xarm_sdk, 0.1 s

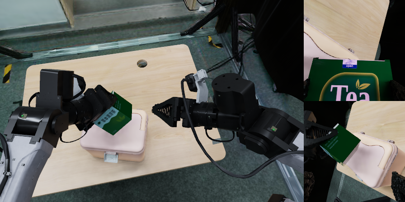R 305 -28 313, 49 72 -49, 23 -64 -73, 93. L 375 135 263, 43 -50 -76, 24 -74 62, 77. Camera 72 57 810, 47 -9 -88, -19 -98 0
right.set_servo_cartesian([305.4, -28.4, 313.1, -123.6, -28.7, -16.6])
right.set_gripper_position(843)
left.set_servo_cartesian([374.7, 134.9, 262.9, 140.5, -11.5, 27.2])
left.set_gripper_position(699)

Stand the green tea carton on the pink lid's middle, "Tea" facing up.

right.set_servo_cartesian([301.0, -32.0, 316.8, -122.5, -30.0, -15.7])
right.set_gripper_position(846)
left.set_servo_cartesian([379.7, 138.6, 262.9, 147.8, -27.6, 20.7])
left.set_gripper_position(653)
